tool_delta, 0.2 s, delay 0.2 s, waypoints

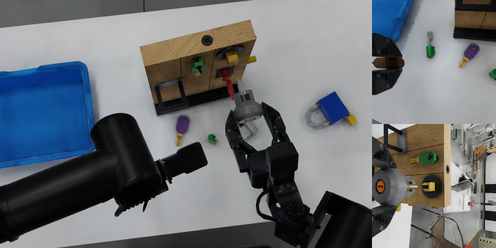R 125 910 227, -22 42 88, 97 -1 25, 60. L -115 1020 128, -17 96 24, 37 29 -88, 19. Camera 1178, 0 98 22, 100 0 0

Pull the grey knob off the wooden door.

R500500500500501501458 L493510515496493508481
